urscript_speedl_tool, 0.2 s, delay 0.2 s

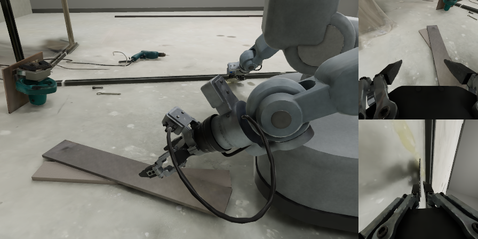R 348 512 1501, 3 57 82, -6 -82 57, 11. L -58 351 464, -71 61 35, 44 0 90, 101. Camera 576, 0 47 88, 100 0 0

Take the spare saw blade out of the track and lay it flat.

speedl(in_tool([-0.001, -0.027, 0.007, -0.03, 0.03, -0.01]), a=5) # right
rq_move(143) # right
speedl(in_tool([0.000, 0.000, 0.000, 0.00, 0.00, 0.00]), a=5) # left
rq_move(0) # left
